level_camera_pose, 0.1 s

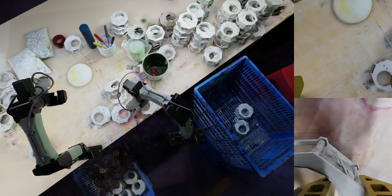R -41 1090 295, 1 100 0, -70 1 71, 25. L -463 831 254, -8 89 46, 99 1 15, 94. Camera 1133, 0 96 28, 100 0 0
R490773324501600500430501571025 L384708313492589546599501515094

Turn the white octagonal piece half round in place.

R490766324501600500430501571020
